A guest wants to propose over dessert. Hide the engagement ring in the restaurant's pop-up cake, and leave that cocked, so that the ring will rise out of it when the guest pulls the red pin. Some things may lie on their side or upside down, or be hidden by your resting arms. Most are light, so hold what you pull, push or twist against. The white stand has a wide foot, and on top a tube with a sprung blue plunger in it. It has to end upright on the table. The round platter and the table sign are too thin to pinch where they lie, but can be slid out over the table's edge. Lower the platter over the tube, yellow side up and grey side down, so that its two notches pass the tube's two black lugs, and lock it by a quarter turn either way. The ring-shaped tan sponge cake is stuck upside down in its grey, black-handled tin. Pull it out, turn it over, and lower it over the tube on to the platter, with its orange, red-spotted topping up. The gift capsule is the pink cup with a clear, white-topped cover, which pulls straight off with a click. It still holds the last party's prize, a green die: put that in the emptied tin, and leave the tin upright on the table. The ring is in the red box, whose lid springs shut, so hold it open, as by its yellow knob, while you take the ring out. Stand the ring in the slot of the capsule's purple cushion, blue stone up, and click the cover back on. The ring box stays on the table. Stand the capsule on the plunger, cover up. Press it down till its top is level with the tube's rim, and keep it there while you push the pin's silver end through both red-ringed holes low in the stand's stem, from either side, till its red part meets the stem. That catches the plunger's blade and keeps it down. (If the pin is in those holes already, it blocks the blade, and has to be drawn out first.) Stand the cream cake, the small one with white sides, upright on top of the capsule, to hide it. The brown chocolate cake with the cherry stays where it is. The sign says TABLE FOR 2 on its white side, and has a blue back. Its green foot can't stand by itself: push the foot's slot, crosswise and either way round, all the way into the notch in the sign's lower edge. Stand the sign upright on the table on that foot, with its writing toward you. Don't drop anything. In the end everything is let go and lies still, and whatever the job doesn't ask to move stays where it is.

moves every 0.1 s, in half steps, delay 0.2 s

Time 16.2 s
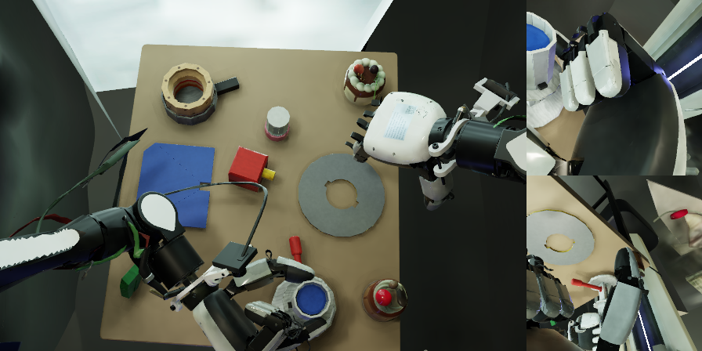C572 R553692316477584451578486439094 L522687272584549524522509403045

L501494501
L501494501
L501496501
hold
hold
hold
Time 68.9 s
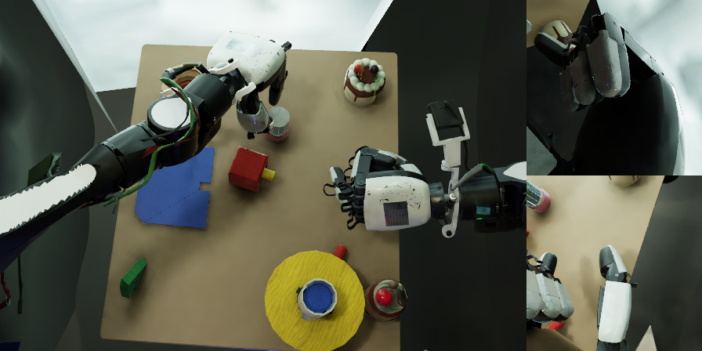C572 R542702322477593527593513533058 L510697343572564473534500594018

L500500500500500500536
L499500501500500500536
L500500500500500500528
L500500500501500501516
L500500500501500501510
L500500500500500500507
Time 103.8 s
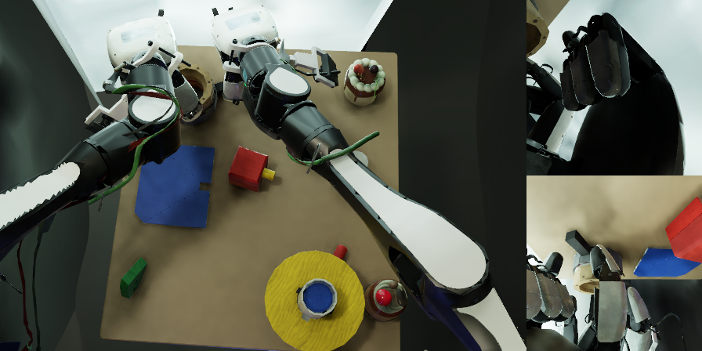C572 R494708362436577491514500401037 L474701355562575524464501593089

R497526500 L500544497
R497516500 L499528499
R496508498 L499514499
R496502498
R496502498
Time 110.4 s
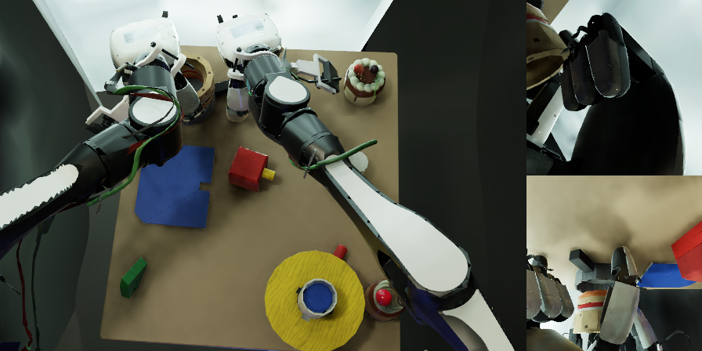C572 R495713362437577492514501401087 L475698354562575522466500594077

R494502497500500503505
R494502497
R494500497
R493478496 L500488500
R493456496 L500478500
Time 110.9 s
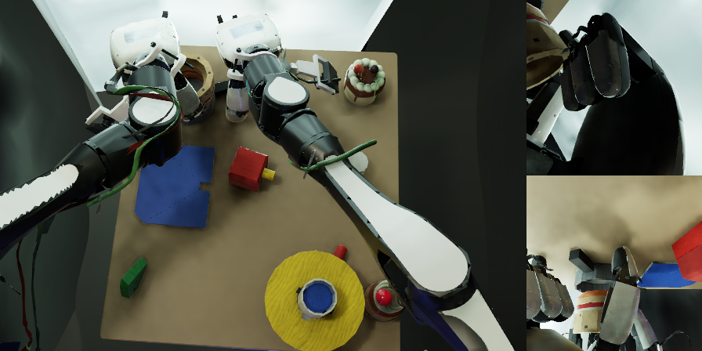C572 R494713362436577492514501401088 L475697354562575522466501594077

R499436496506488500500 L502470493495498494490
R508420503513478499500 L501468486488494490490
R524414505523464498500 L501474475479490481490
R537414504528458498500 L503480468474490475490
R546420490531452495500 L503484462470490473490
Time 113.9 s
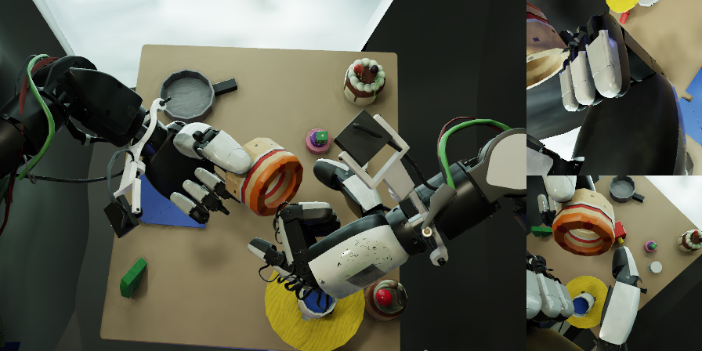C572 R512653293471590533563492577089 L503658301593464502536592486077

R507492510
R507492510
R507494507
R504496504
R503498503
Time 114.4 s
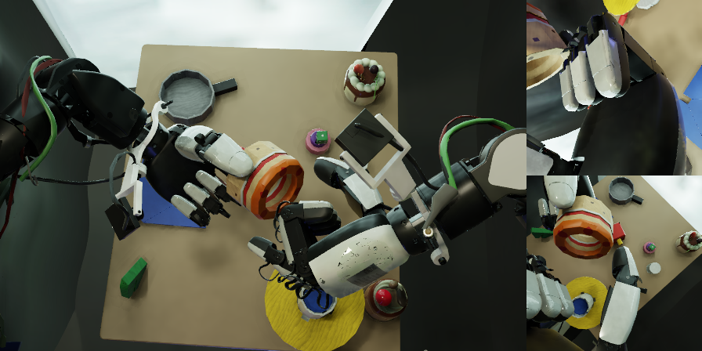C572 R512652294471590534563491577089 L503658300593464502536592486077

hold
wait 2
R494504511503500500500
R487508521
R481510526503502500500
R476512525503502500500
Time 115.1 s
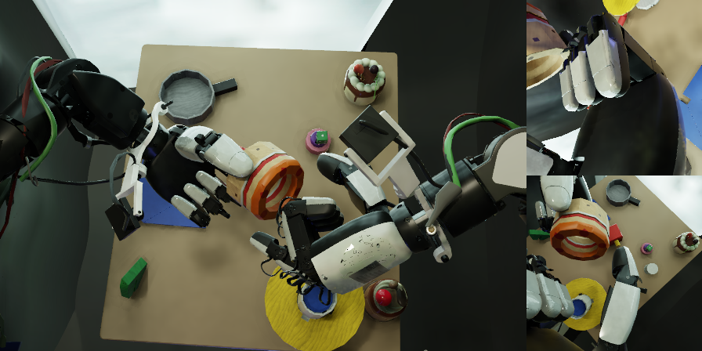C572 R512652297471589536564490576089 L503658300593464502535592485077

R478512523504500502500
R478512523
R485510514
R491504505
R496502501
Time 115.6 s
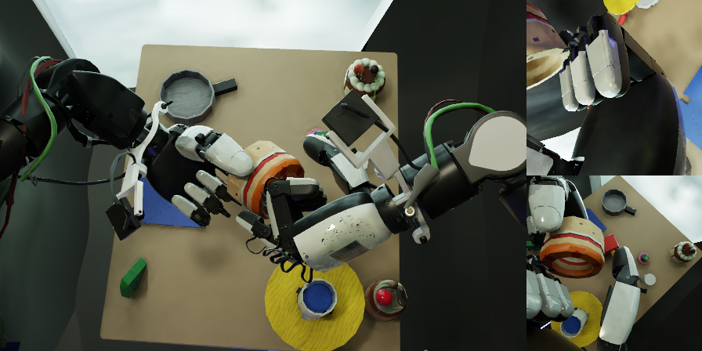C572 R508654301471588538565489575089 L504658301593464502536592486077

hold
hold
hold
R499502499500500500460
R499502499500500500460
R500500500500500500460
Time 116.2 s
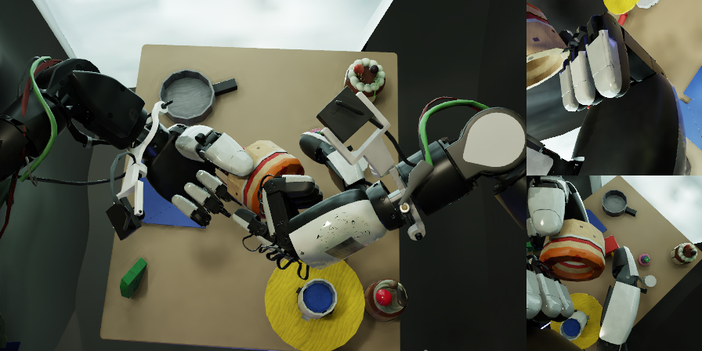C572 R507654301470588538564489576079 L504658301593464503536592486077

R501500501501502499460
R501500501501502499460
R501500501500500500460
hold
hold
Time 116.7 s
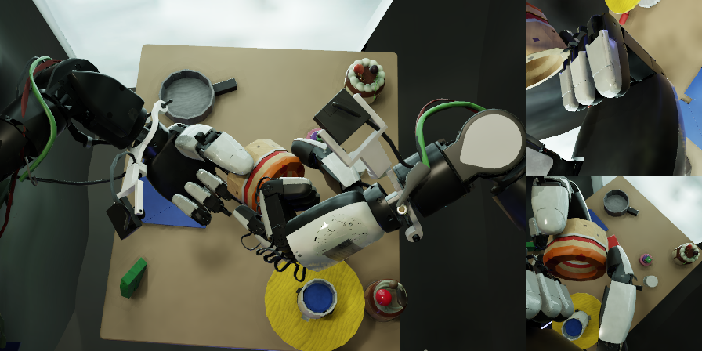C572 R507654301471588538564489576077 L504658301593464503536592486077

hold
hold
L499500499500502500522
L500500500500502500522
L500500500500500500518
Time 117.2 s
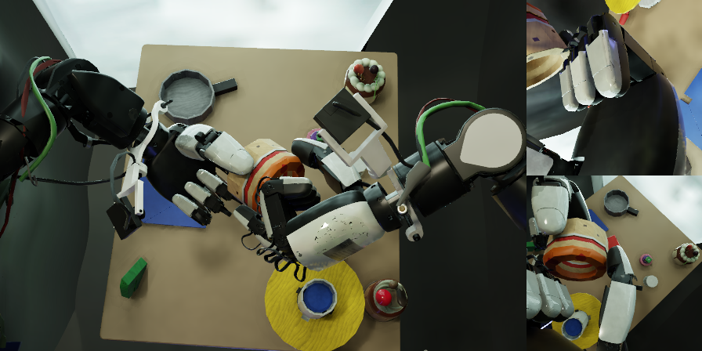C572 R507654301471588538564489576077 L503658300593464502536592485079

L501500507503496500511
R496498496 L501500507503496500507
R496498496 L501500504500498500505
R496500496 L501498501500500500505
L501500501
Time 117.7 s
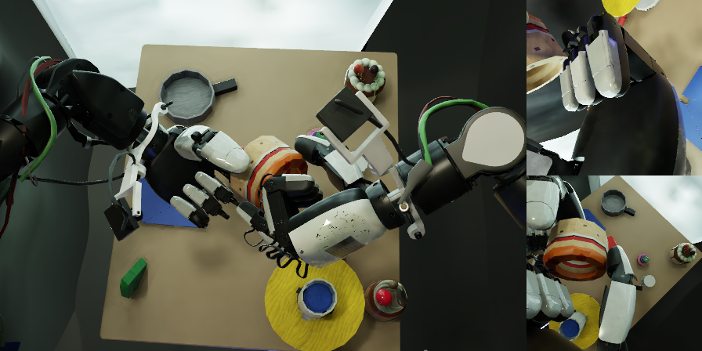C572 R508654302471588538565488575077 L503658300593464501535592485088

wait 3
L485506514
L471514527
R503502494496502496490 L462522535
R506504492490504493490 L459528535501500504500
R513510479479508487490 L451536524516510515500
R519512471468510480490 L443542515529518522500
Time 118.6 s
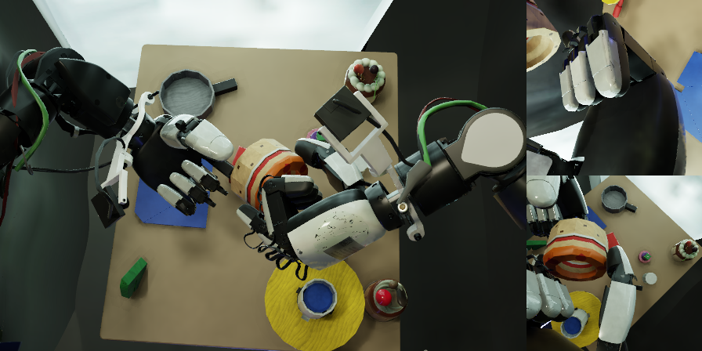C572 R508655301474590534566490575077 L497661305594465500535593487089

R521512467465510478490 L436540510534524525500
R518510470467510479490 L436536513536524527500
R517510468467510479490 L436536513537526528500
R517510468468510478490 L439534513537526528500
R517510468468510478490 L437534515536528527500
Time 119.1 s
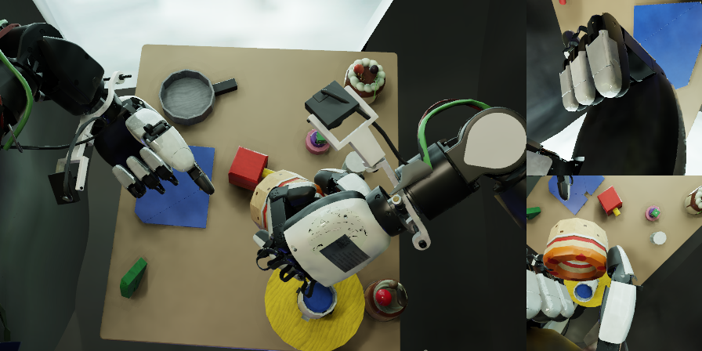C572 R514660293495600505573500568077 L481673308596491473512599511089

R514508468468512478490 L436536513534530528500
R515510469468512478490 L436536516534530528500
R514510471470510479490 L436536516533532527500
R515510472468510478490 L436536519532532528500
R514512474468510478490 L434536520533532529500
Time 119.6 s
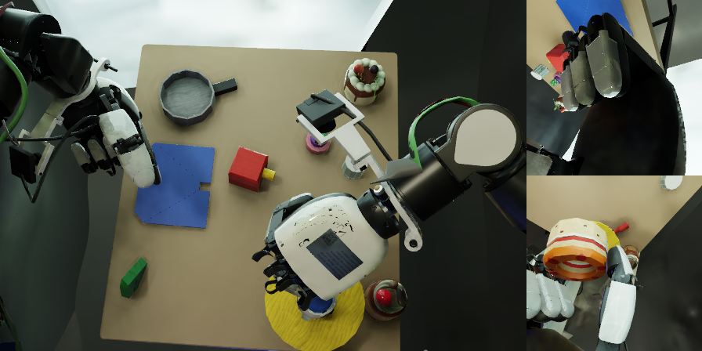C572 R519663284514596475581503559077 L464683311583527451494592539089

R512512472471510478490 L437536520533534529500
R514514471470510476490 L437536520530534529500
R514516474472510479490 L437536520529534528500
R512518478474510481490 L436538519527534529500
R508522485482506487490 L449530512522526523500
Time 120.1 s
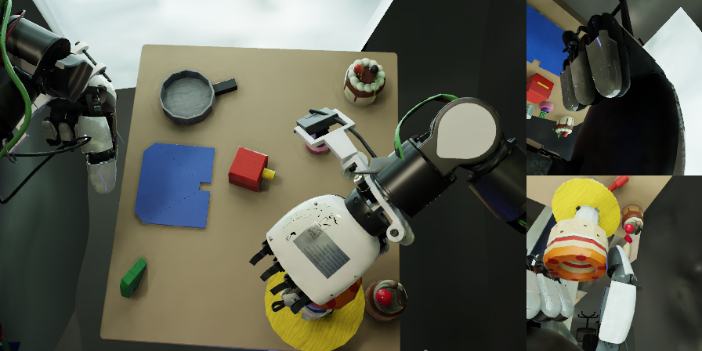C572 R523665277528581449587502550077 L448692318556561443487574566089

R502526493492504494490 L463522507515520516500
R500532497 L482512501507510507500
R500536500 L493506498
R503530500 L496502498
R503520500
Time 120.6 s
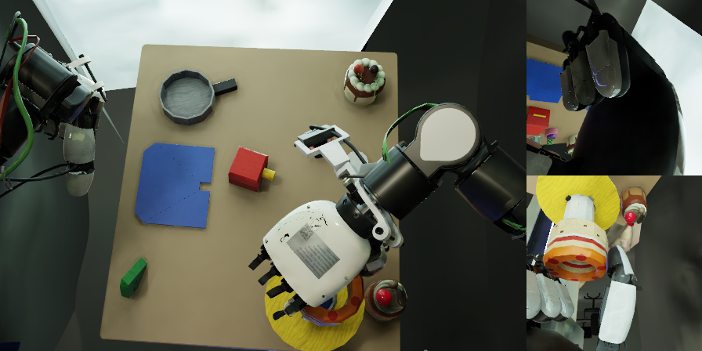C572 R523673274531575441588500547077 L440696320540573445488564576089

R501510501
hold
hold
hold
hold
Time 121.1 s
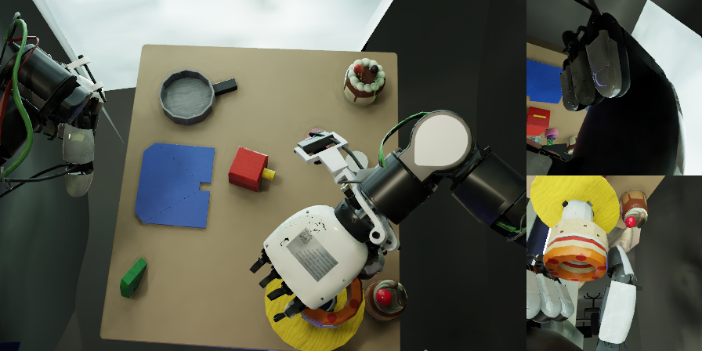C572 R524674274531574441588500547077 L440696320540573445488564576089

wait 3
R494502497
R490504495503500500490
R489504494
R493508496
R497514497
R500514500
R501514499
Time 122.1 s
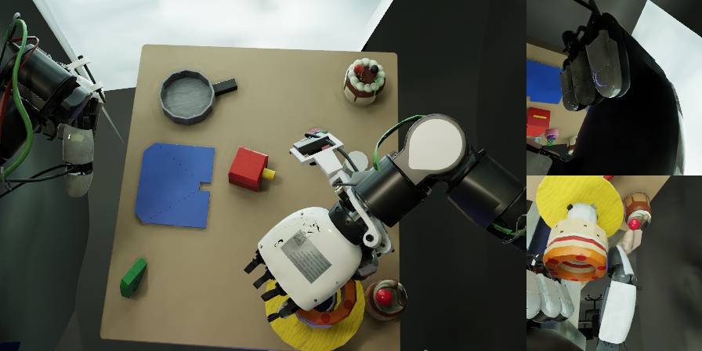C572 R522676274531575442588500547077 L440696320540573445488564576089

R500514500
R500514500
R500514500
R500516500
R501514499
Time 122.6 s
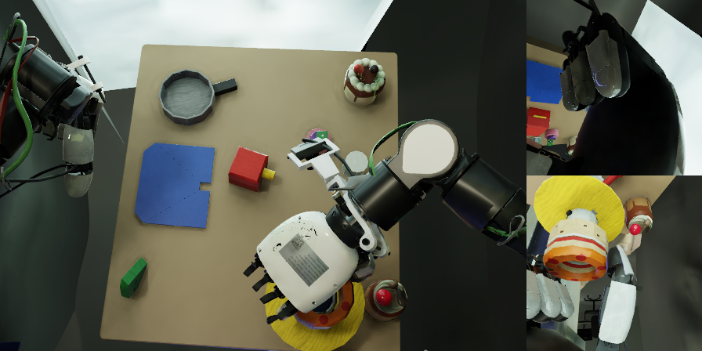C572 R522679274531575442588500547077 L440696320540573445488564576089

R501514499
R501514499
R500514500
R500514500
R500514500
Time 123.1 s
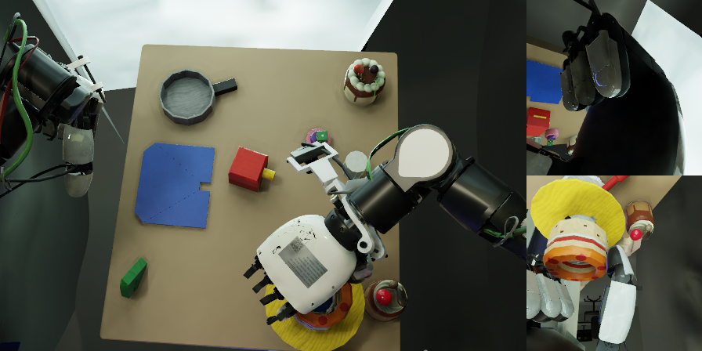C572 R522683274531575442588500547077 L440696320540573445488564576089

R501514499
R501514499
R500516500
R499514499
R499514499
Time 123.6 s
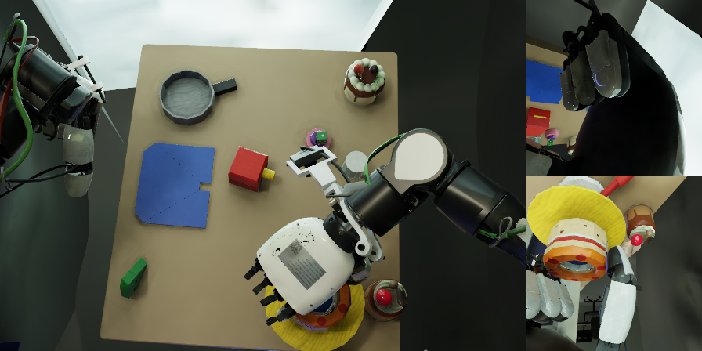C572 R522686274531575442588500547077 L440696320540573445488564576089

R500514500
R500514500
R501508499
R501506499
R500500500
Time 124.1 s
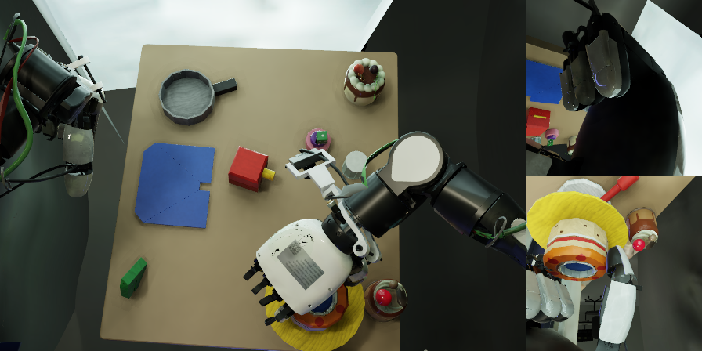C572 R522688274530575441589501546077 L440696320540573445488564576089

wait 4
R500500500500500500522
R500500500500500500522
R500500500500500500518
R500500500499500501510
R500500500499500501507
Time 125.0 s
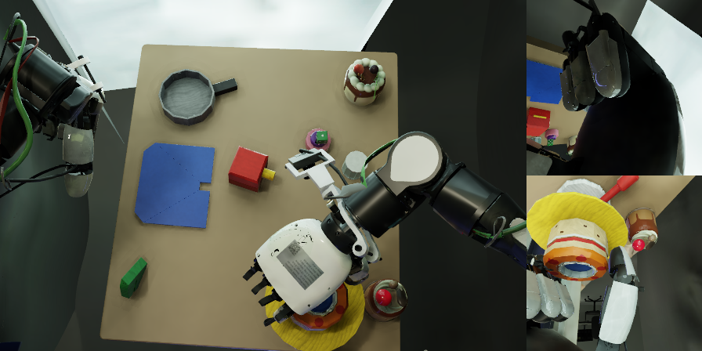C572 R522688274531575441588500547086 L440696320540573445488564576089

R500500500500500500505
R500500500500500500505
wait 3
R500478500
R500456500
R498442504501502501500
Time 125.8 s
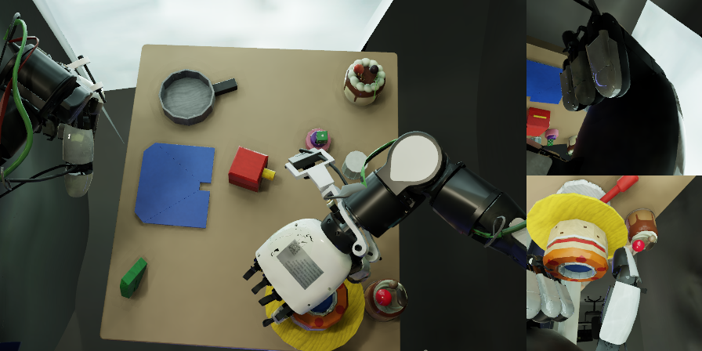C572 R522686274531574441588500547088 L440696320540573445488564576089

R500442508503506503500
R502466523503520503500
R504488537501534501500
R507508551499550501500
R509518560499558501500
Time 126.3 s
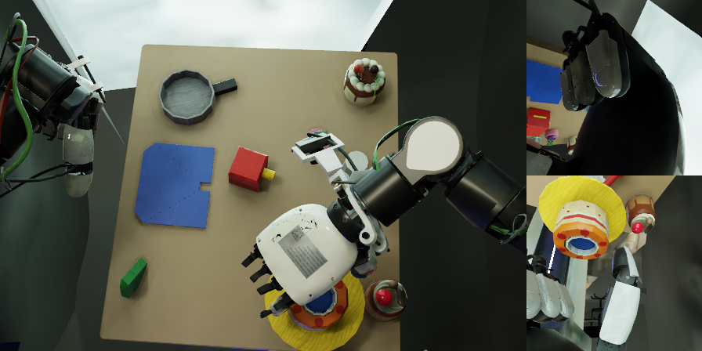C572 R521678278521575437594502533088 L440696320540573445488564576089

R513526564497562500500
R513526564496562501500
R513526564494560500500
R515526566494560500500
R515526566497560500500
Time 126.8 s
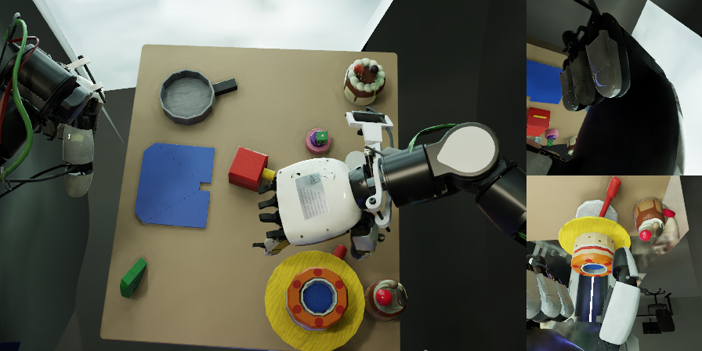C572 R522682291490572432599503489088 L440696320540573445488564576089

R515526566496562498500
R515526566496560498500
R513526564497558500500
R512526563496558501500
R513528561494560500500
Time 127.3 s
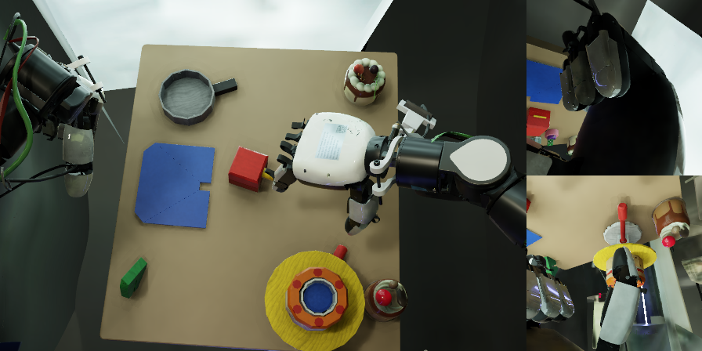C572 R524688308457570443581503442088 L440696320540573445488564576089

R511528561496558501500
R505528558499556501500
R504530554497556503500
R504530554497556503500
R505528555500554503500
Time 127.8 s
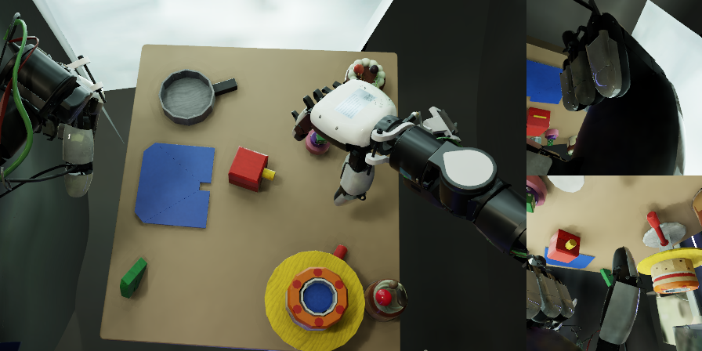C572 R527693323432566470541501409088 L440696320540573445488564576089

R508528553500552500500
R506524544499546501500
R502520534500538503500
R498512518500520500500
R497508506
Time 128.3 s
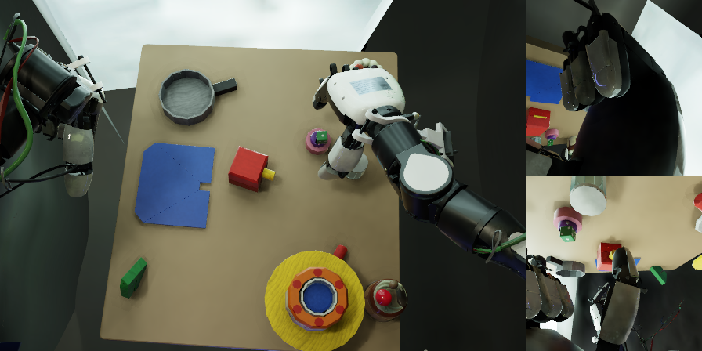C572 R530699335424565501499501400088 L440696320540573445488564576089

hold
hold
hold
hold
R500510500500506500460
R499520501500510500460
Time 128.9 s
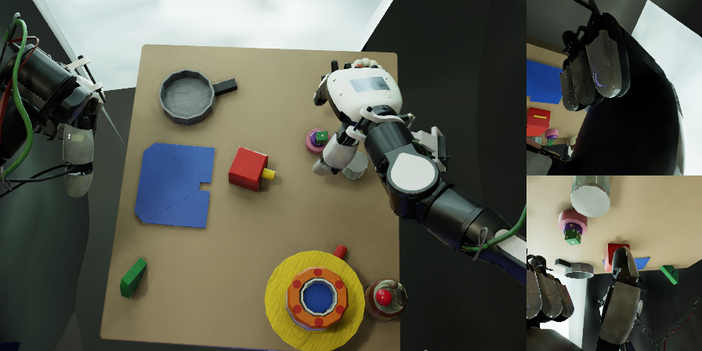C572 R529699335424565502498501400088 L440696320540573445488564576089

R499528499500512500460
R497530497500512500471
R497532497499514499482
R499532499499514499492
R496520498500508500500
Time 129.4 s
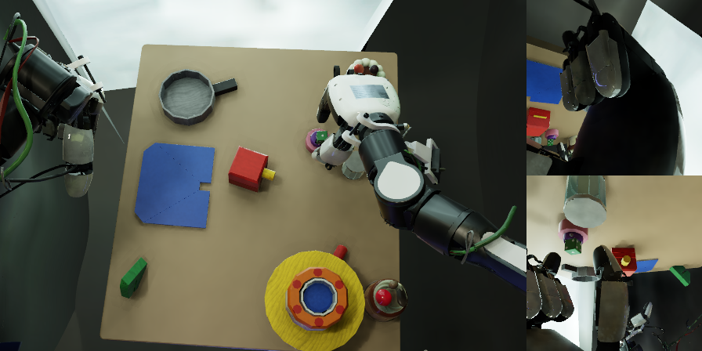C572 R529704336424564510487501401038 L440696320540573445488564576089

R496510498
hold
hold
hold
hold
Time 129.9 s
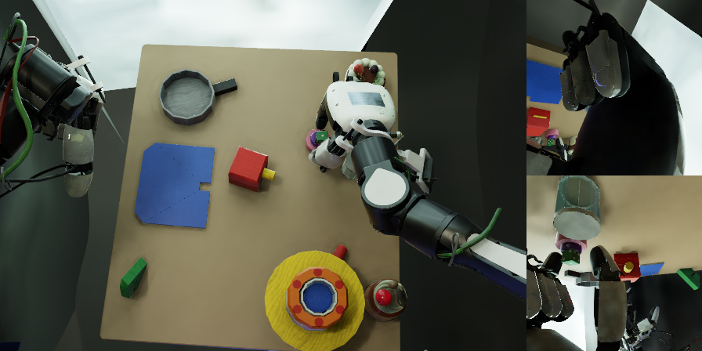C572 R529707335424564513484500401037 L440696320540573445488564576089

R501500499499500499465
R501500499500500500465
R500500500500500500479
R500500500500500500490
R500500500500500500490
R500500500500500500490
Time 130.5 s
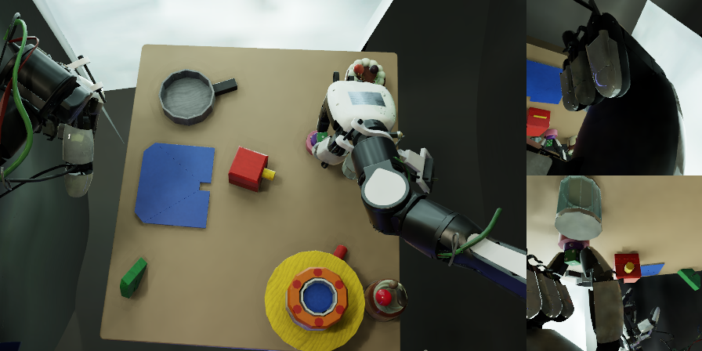C572 R529707335425564513483501401014 L440696320540573445488564576089

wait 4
R500478500
R499458501
R471456516501506501490
R447464531501510501490
R404482543500516503490
